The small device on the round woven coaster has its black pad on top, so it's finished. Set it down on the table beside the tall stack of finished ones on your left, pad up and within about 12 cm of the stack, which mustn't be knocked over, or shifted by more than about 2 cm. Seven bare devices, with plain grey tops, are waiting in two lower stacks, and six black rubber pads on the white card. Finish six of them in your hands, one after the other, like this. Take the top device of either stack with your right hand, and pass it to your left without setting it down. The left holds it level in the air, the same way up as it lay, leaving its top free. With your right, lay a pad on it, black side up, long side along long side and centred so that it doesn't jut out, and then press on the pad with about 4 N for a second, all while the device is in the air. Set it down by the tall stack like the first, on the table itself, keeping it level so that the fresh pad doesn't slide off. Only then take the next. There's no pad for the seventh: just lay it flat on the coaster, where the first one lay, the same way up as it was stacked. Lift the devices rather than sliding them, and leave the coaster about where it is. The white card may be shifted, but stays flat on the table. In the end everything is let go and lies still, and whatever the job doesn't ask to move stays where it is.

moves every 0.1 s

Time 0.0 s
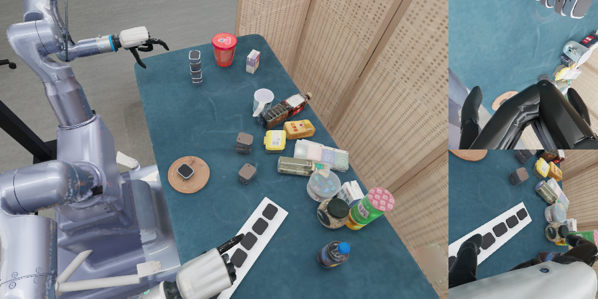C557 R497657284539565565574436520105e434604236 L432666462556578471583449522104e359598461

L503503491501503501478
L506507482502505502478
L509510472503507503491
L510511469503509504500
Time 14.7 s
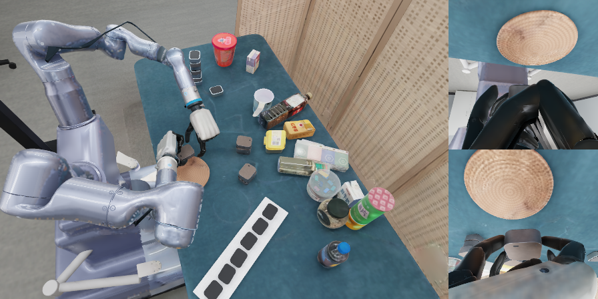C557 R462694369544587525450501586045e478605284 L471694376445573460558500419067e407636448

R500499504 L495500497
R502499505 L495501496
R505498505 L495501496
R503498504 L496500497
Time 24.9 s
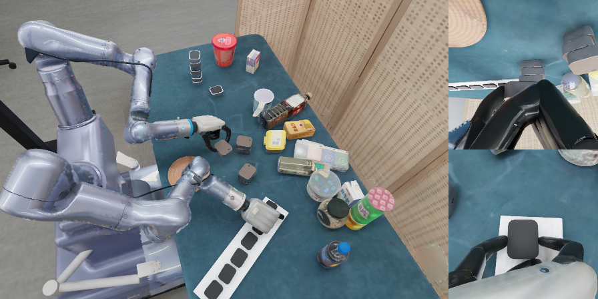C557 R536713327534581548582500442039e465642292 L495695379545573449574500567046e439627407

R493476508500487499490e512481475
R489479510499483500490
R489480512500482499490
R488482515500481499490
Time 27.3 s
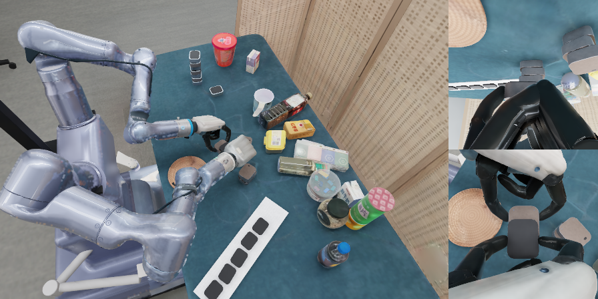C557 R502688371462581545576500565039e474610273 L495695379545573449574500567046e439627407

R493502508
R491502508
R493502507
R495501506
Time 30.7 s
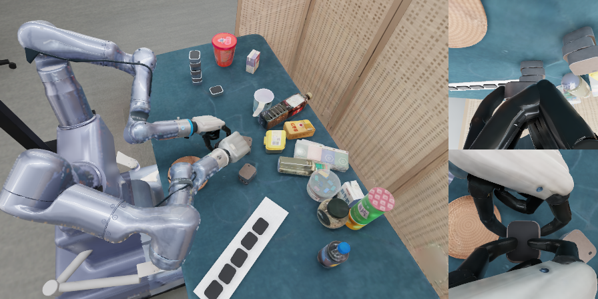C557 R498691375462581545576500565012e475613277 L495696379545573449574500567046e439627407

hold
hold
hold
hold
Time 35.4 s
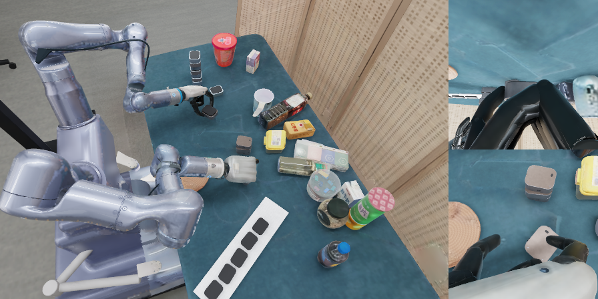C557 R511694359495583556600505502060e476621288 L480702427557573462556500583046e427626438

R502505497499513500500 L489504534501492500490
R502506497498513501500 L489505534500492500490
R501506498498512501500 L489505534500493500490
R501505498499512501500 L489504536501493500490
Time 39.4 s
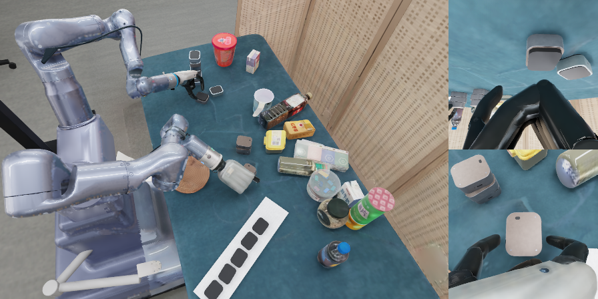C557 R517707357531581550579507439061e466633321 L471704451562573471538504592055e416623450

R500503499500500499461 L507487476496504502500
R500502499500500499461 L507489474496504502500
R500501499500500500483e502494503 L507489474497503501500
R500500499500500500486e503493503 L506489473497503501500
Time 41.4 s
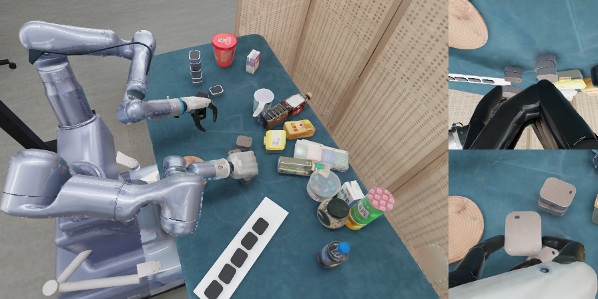C557 R509697366478581555595506530046e479610290 L484690397552573456558507581055e439622418

R494499503499481501490 L506509473503504498500
R495499503499481501490 L507510472503504497500
R494499503499481500490 L509510472503504497510e505499466
R494499502499482500490 L509509473503504498510e505496467
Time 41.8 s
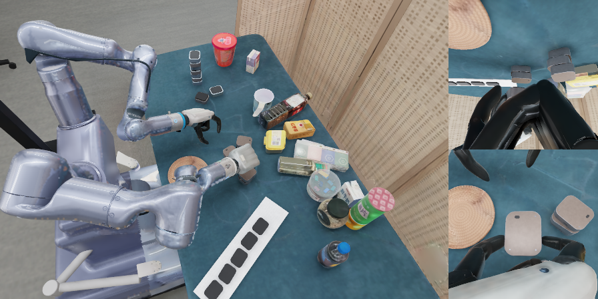C557 R506696369463581546583506556046e478606284 L488694387554573457562501579059e440624406

R497500500499489501490 L505505483502503500507
R498501500499490501490 L506504486
R496500502500488501490 L510503488
R496501500499489500490 L509503486
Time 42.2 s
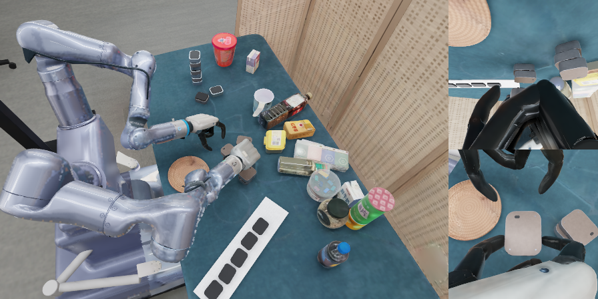C557 R505695370457581539572505569046e477608279 L491695382553573457563500578061e441624400

R494502501499491501490 L507503489e502492486
R494501502499492501490 L506502491e503490486
R494502502499494501490 L506501493
R495502501499496502490 L505500495
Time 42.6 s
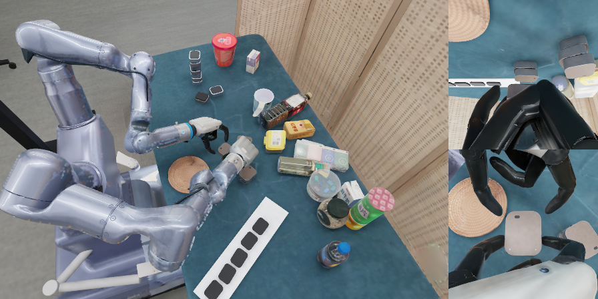C557 R503695372453582533564506577046e475611276 L494695379553573457563500578062e442621396

R495502502 L504501495
R495502502 L503502494
R493501503 L503501494
R495500502 L502501495e501494492
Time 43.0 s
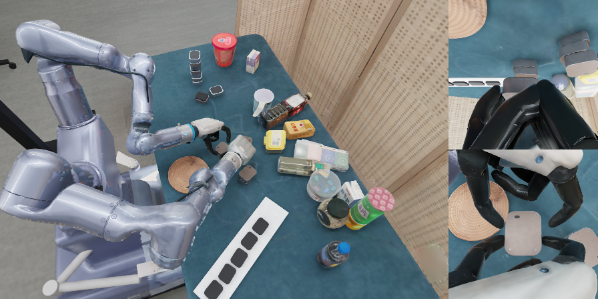C557 R501695373452581533563506577046e476611277 L495696378553573457563500578062e442621395

L500501496e501494493
hold
hold
hold
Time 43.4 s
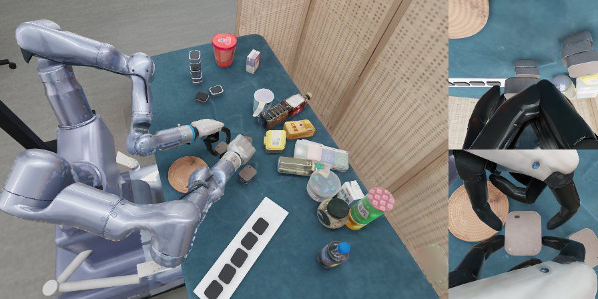C557 R501695373452581533563507577046e476611278 L495696377553573457563500577062e442620393

hold
hold
hold
hold
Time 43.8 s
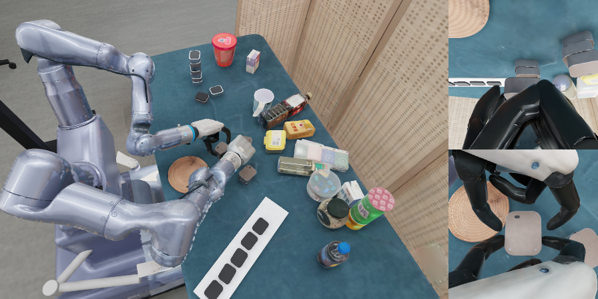C557 R500695373451581533563507577046e476610278 L495696377552573457563500577062e442620393

L501500500500500500461
L501500500500500500461
L500500500500500500483
L500500500500500500487
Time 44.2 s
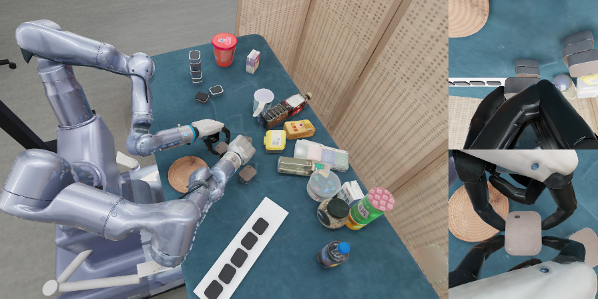C557 R501695373451581533564507577046e476611278 L496696377553573456563501577046e442620393

R500500500500500500520 L500500500500500500487
R501500500500500500520 L500500500500500500487
R509500493500500500513 Le501494495
R517499486500500500505 Le501493495
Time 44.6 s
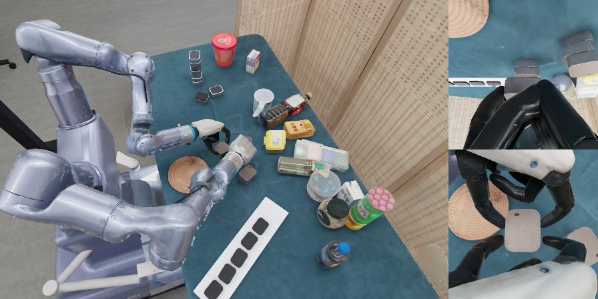C557 R503695372451581533563507577051e474613275 L496696377553573457563501577046e442619393

R520502476
R517504472
R510508467
R504509466
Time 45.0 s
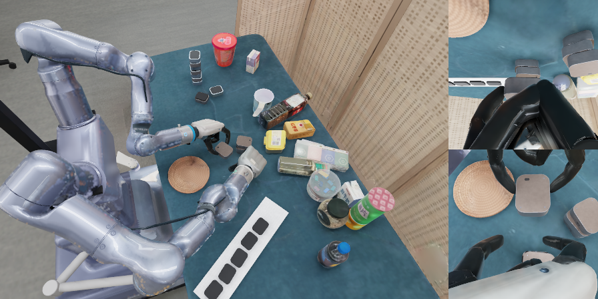C557 R509696360452582532563506577051e466624266 L496696377552573457563501577046e442618392

R502511466
R503510467
R503509472 Le501494495
R504508476 Le501493494
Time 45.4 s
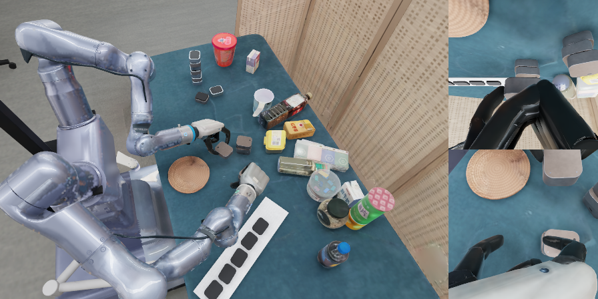C557 R511700347452582532563507577051e459630260 L496696377553573456563501577046e442617391

R505507481501509501500
R505506483501517500500
R506507482500519498500
R510506480499519497500
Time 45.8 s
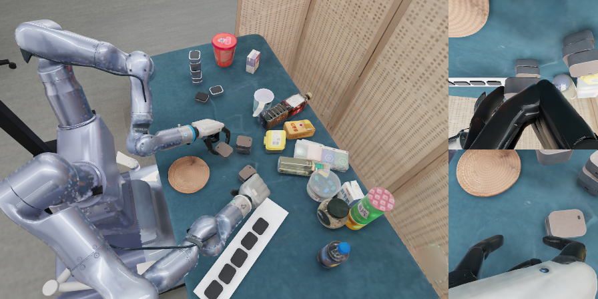C557 R512702341459580544579506561051e457627255 L496696377552573456563501577046e442616391

R510506481499519497500
R511504482499519497500e524466509
R511504482499520499500e518480511
R511504482499520498500
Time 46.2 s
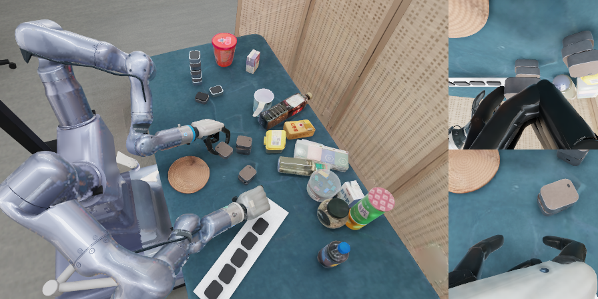C557 R516704334475582552592504538051e463617257 L496696377552573456563501577046e442616391

R510505484501521499500 Le500495495
R508506486501520500500 Le500494495
R507506486500520500500
R507506485500520499500
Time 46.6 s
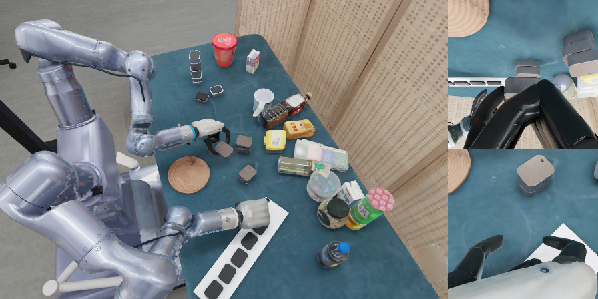C557 R520706328492582557599503510051e463621259 L496696377553573456563501577046e443615390

R507506486500520499500
R507505486501520499500
R507505486501520499500
R507506486500519500500
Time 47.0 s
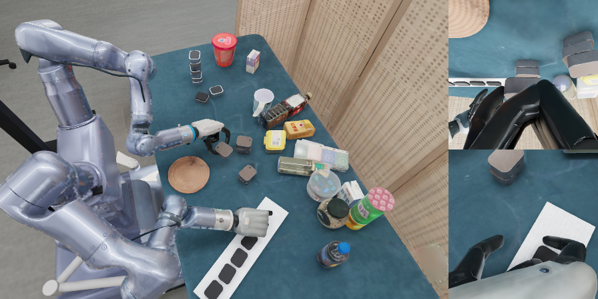C557 R522708322509582557598502482051e463629264 L495696377552573457563501577046e443615390

R508506485500520500500
R508505486500520499500
R506507486500519499500
R506507487500518499500 Le500495495
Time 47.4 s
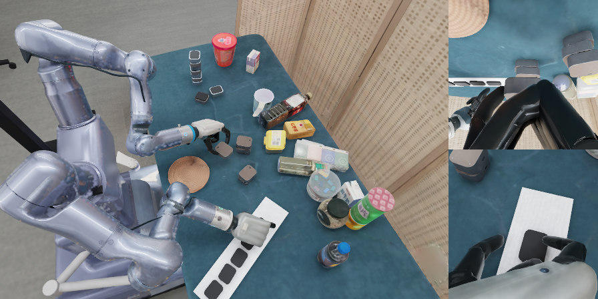C557 R526710316525581552590500456051e462637271 L496696377553573456563501577046e443614389

R504505492500512500500 Le500495495
R502505495500510500500
R502507494500511499500
R501508496501510500500
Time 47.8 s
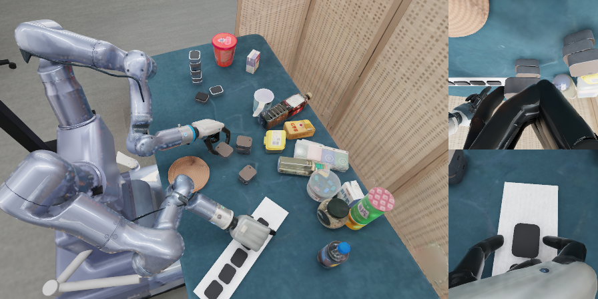C557 R527712313533581548583499444051e461641277 L496696377553573456564501577046e443613389

R501506497500508500500
R501506498500506500500
R499508500500504500500
R499508500500503500500
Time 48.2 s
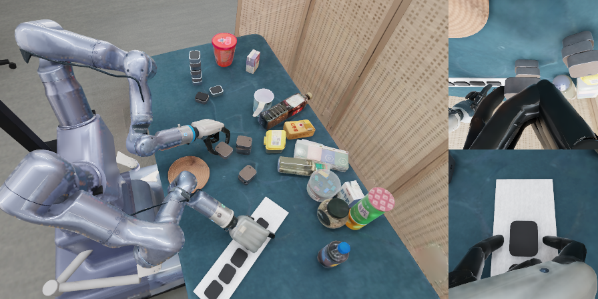C557 R527715312538581545577500436051e461643281 L495696377552573457563501577046e443613388

R500505501e503500507
R500502501e503498504
Le500496496
R500500498 Le500497496
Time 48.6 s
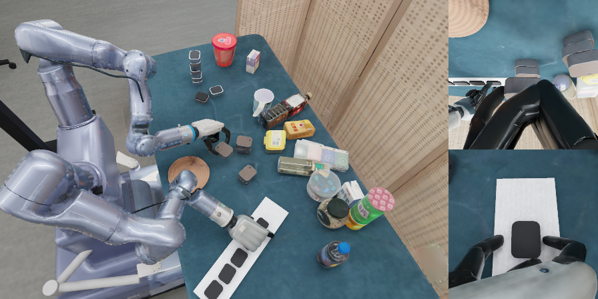C557 R527716313538581545577500436051e461644283 L496696377553573456563501577046e443613388

R501500498
R501500498
hold
hold
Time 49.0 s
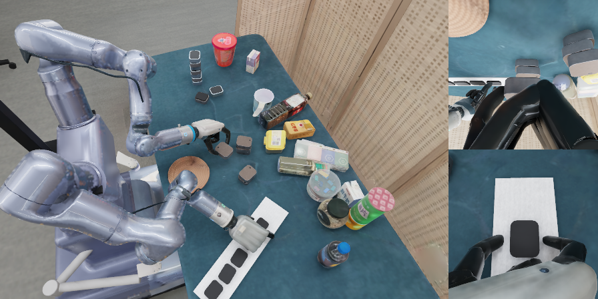C557 R527716313538581545577500436051e461643283 L496696377552573456563501577046e443612388

hold
hold
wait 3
R500503500
R500505499
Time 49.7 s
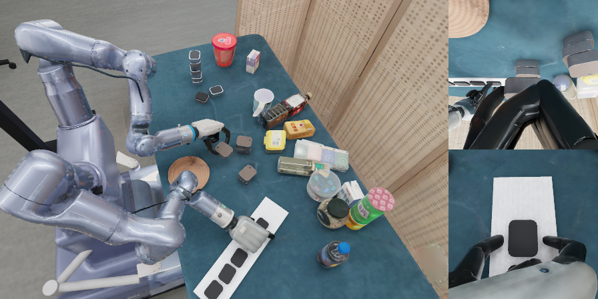C557 R528716312538581545576499435052e461644283 L496696377552573456563501577046e443612388

R499506501
R499505501
R499503501500500500470
R499502501500500500470
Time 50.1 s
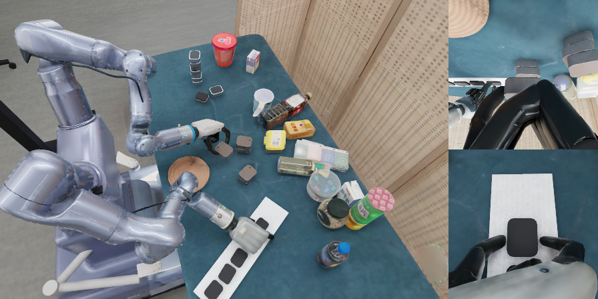C557 R528718312538581544576499435041e461644283 L496696377552573456563501577046e443612388

R499502502501500500486
R499501502501500500493
R498492503500500500493e507493500
R498482504500500500493e510489498
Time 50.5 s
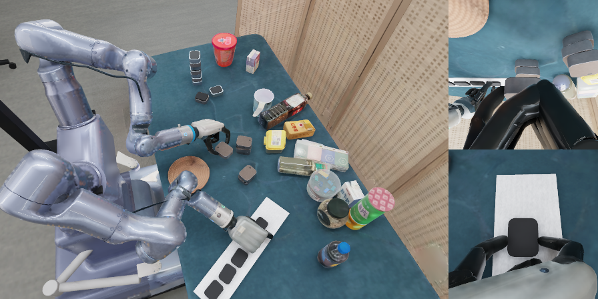C557 R527716313538581545576500435039e462643283 L496696377552573456563501577046e443612388

R499478510500494500490
R497481514500489500490
R495485518500484500490
R495487519500481499490
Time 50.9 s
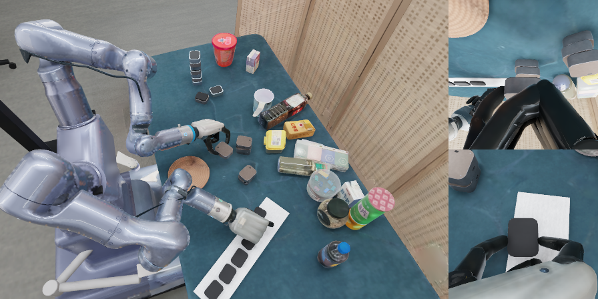C557 R526709320529581551587500450039e465637278 L496696377552573456563501577046e443612388

R495488520500480499490
R494488520500481500490
R494488521500481500490
R494489521500481500490
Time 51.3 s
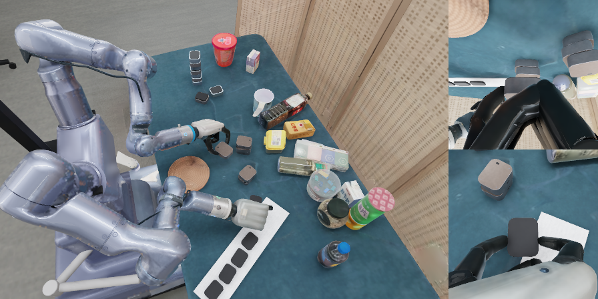C557 R523704328514581557597500476039e467630272 L496696377552573456563501577046e443612388

R494489521500480500490
R494488521500480500490
R494488520500481500490
R494489521500481500490
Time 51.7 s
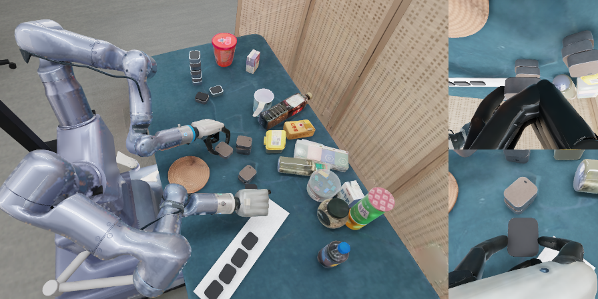C557 R521700337498581559600500503039e469621267 L496696377552573456563501577046e443612388

R493489523500480499490
R493488523500480499490
R494488521500480500490
R495488521499480500490
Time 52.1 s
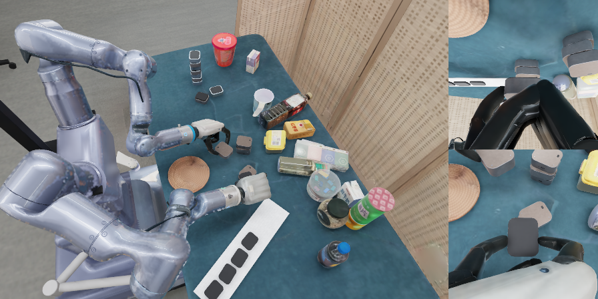C557 R518696346482581556595500531039e470613265 L496696377552573456563501577046e443612388

R494489522499480499490
R493489523500480500490
R492490522500480500490
R492490521500480499490
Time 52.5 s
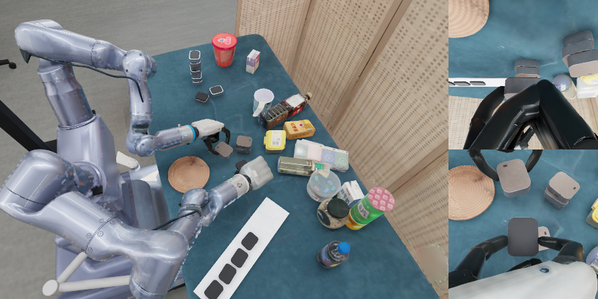C557 R516691355467581549583499556039e470611265 L496696377552573456563501577046e443612388

R489493521500480500490
R486496520499480500490
R483497521499485500490
R481499522500490501490
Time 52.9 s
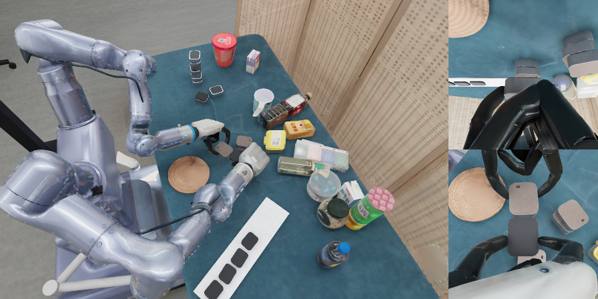C557 R510689363457581540568500574039e469617265 L496696377552573456563501577046e443612388

R480500521500494500490
R482502517
R486501512
R494500507
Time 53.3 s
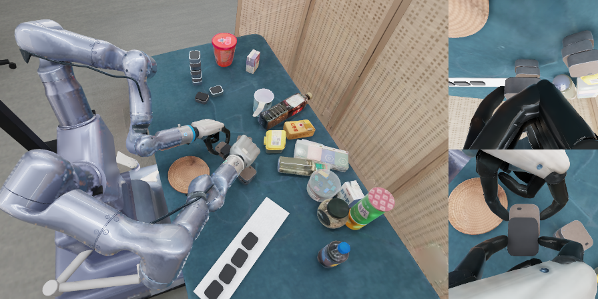C557 R504690370456581538565500576039e472613270 L496696377552573456563501577046e443612388

R494500506
R493501506
R492501507
R495501506
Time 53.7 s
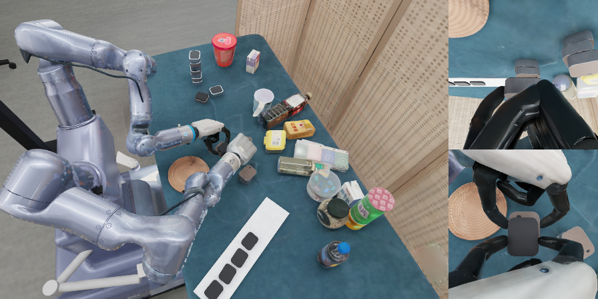C557 R501690372456581538565500576039e474612272 L496696377552573456563501577046e443612388

R496501505
R495502504
R494504504
R494504504
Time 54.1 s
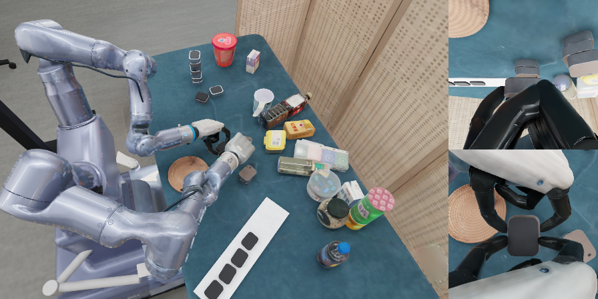C557 R500691373456581538565500576039e474612274 L496696377552573456563501577046e443612388

R497502503
R498500502
hold
hold
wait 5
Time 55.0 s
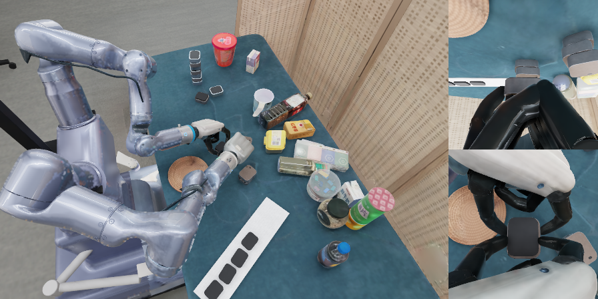C557 R500692374456581538565500576039e475612274 L496696377552573456563501577046e443612388

R500500500500500501519
R500501500500500501519
R501499500500500500507
R501496500
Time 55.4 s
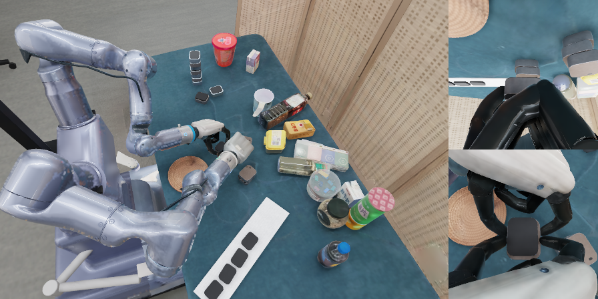C557 R499692374455581538565500576043e475612274 L496696377552573456563501577046e443612388

R500494500
R499493501
R499498501500500500466
R499502501500500500466
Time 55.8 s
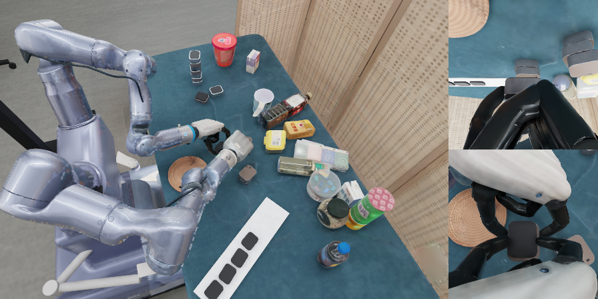C557 R499690374455581538565500576023e475610275 L496696377552573456563501577046e443612388

R500506500500500500485
R501507499
R501506499
R500504500
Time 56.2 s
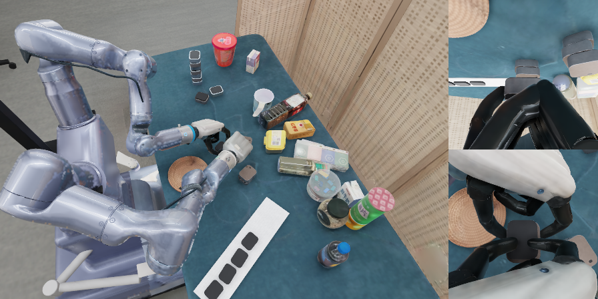C557 R499692375455581538565500576012e475612275 L496696377552573456563501577046e443612388

R500503500
R501501499
hold
hold
hold
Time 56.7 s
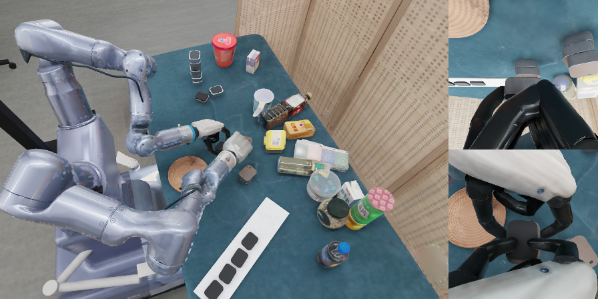C557 R498692375455581538564500576012e475613275 L495696377552573456563501577046e443612388

hold
hold
hold
hold
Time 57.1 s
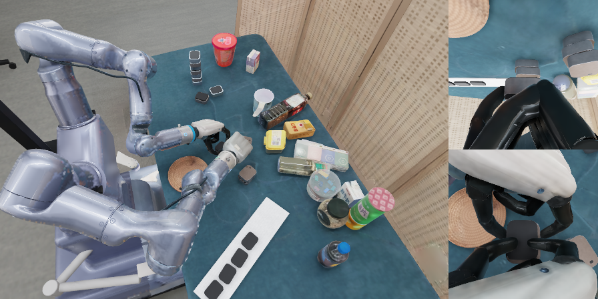C557 R499692375455581538565500576012e475613275 L496696377552573456563501577046e443612388

hold
hold
hold
hold
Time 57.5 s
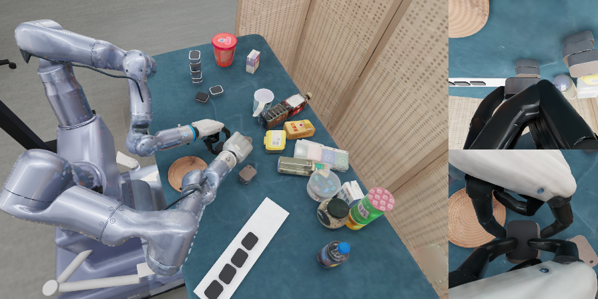C557 R499692375455581538565500576012e475613275 L496696377552573456563501577046e443612388

hold
hold
hold
hold
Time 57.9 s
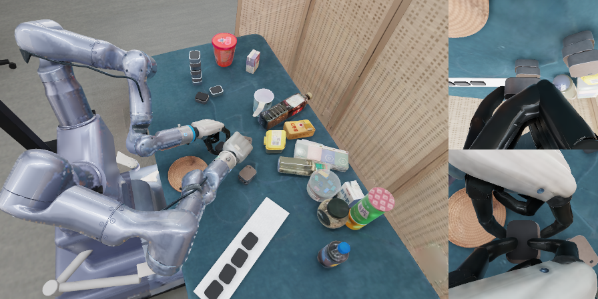C557 R499692375455581538565500576012e475613275 L496696377552573456563501577046e443612388

hold
hold
R500496500
R500491500
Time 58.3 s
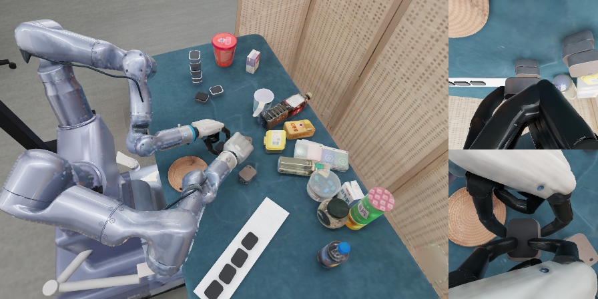C557 R499692374456581538565500576012e475612274 L496696377553573456563501577046e443612388

R505489496
R508490493
R513494488
R512496490
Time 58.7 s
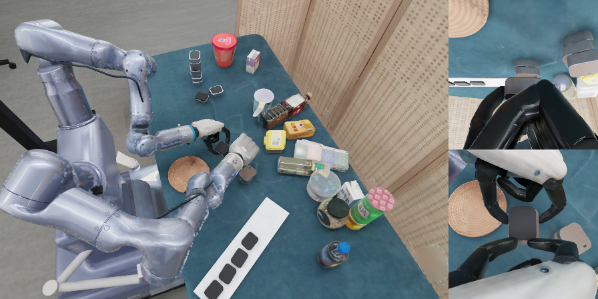C557 R504688370456581538565500576012e473612271 L496696377553573457563500577046e443612388

R508498492
R501499498
R501499499500500501540
R502499499501499500540
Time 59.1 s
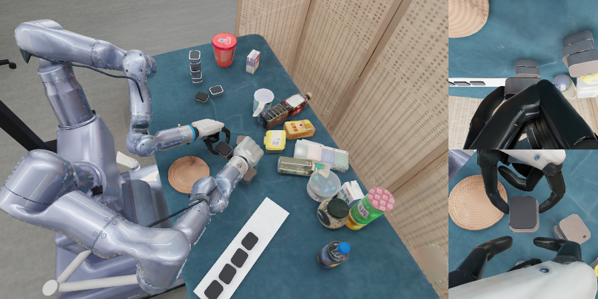C557 R507688367456581538565500576035e471615268 L496696377553573457563501577046e443612388

R504499497501499500535
R502500497501500501518
R499499501500499501510
R500499500500499500505
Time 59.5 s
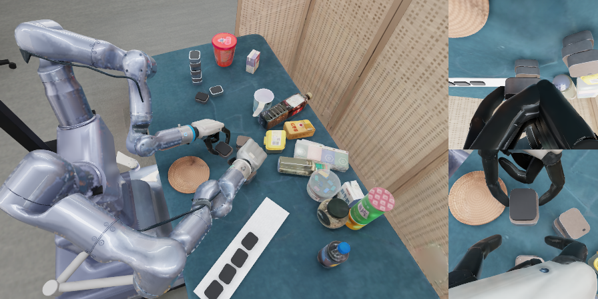C557 R509689365456581538565500576057e469618266 L496696377553573456563501577046e443612388

R502498500501499500505
R502499499
R499499501
R497499503
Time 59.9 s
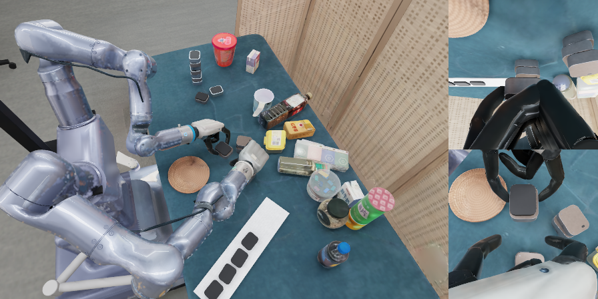C557 R511689364456581538565500576057e468620265 L496696377553573456563501577046e443612388

R497498504
R497498504
R497498503
R497498504
